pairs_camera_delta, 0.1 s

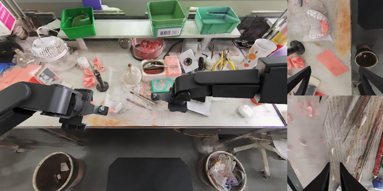R 134 57 573, 0 49 87, 10 -86 49, 17. L -207 59 469, 2 27 96, -12 96 -27, 85. Base. Camera 538, -2 -51 -86

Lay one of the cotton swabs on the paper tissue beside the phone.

R: position x=+2 y=+10 z=+5 rotation rx=-0.5 ry=+0.3 rz=-0.3 grip=-4 | L: position x=+0 y=+0 z=+0 grip=+1 | base forward=+0 left=+0 turn_left=+0.0
